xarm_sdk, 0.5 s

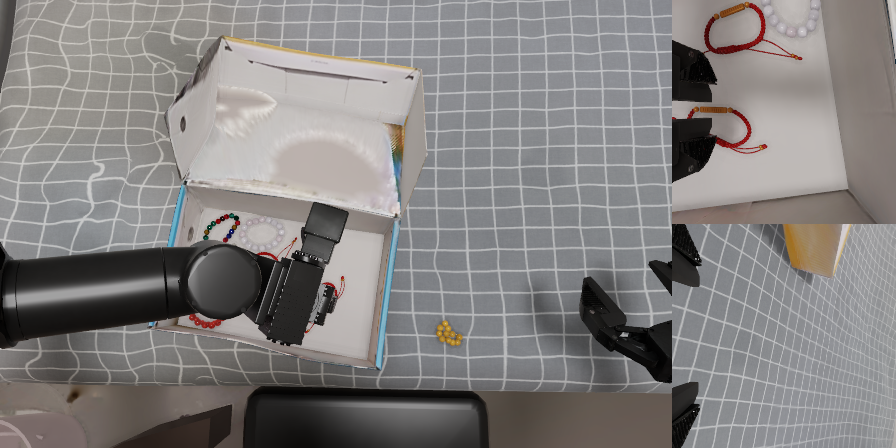R 372 -345 188, 79 19 -59, 25 -97 2, 82. L 335 92 71, 7 3 -100, -31 -95 -5, 15. Camera 292 9 856, 20 5 -98, 1 -100 -5
right.set_servo_cartesian([372.3, -344.6, 188.4, 178.4, -54.1, 15.7])
right.set_gripper_position(850)
left.set_servo_cartesian([334.6, 92.4, 71.5, -177.0, -3.3, -18.0])
left.set_gripper_position(152)

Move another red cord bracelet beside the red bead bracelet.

left.set_servo_cartesian([333.4, 95.1, 28.6, -176.9, -3.1, -17.1])
left.set_gripper_position(160)
